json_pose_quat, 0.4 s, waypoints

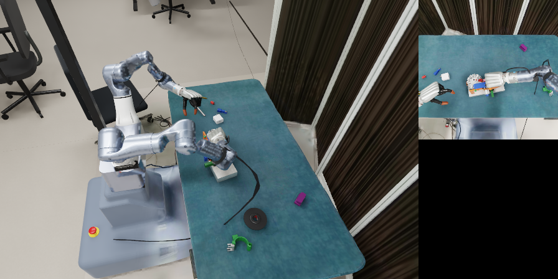R 418 -51 169, -6 -11 -99, -18 98 -10, 42, tips -23 94 112, -39 129 134, -34 77 77, -48 82 64, -65 80 58. L 313 197 208, -24 -79 -56, 65 -56 51, 65, tips -3 86 129, 11 139 149, 13 82 71, 32 78 72, 49 80 66. Camera 225 -829 1142, 12 65 -75, 98 -19 -1
{"right": {"position": [0.418, -0.051, 0.169], "rotation": [0.036, 0.090, -0.994, 0.052], "gripper": 0.042, "thumb": [-0.023, 0.094, 0.112], "index": [-0.039, 0.129, 0.134], "middle": [-0.034, 0.077, 0.077], "ring": [-0.048, 0.082, 0.064], "little": [-0.065, 0.080, 0.058]}, "left": {"position": [0.313, 0.197, 0.208], "rotation": [0.388, 0.842, 0.265, -0.266], "gripper": 0.065, "thumb": [-0.003, 0.086, 0.129], "index": [0.011, 0.139, 0.149], "middle": [0.013, 0.082, 0.071], "ring": [0.032, 0.078, 0.072], "little": [0.049, 0.080, 0.066]}}

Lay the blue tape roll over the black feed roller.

{"right": {"position": [0.418, -0.050, 0.169], "rotation": [0.037, 0.091, -0.994, 0.052], "gripper": 0.046, "middle": [-0.034, 0.078, 0.077]}, "left": {"gripper": 0.070, "thumb": [-0.003, 0.087, 0.129], "index": [0.011, 0.137, 0.149]}}
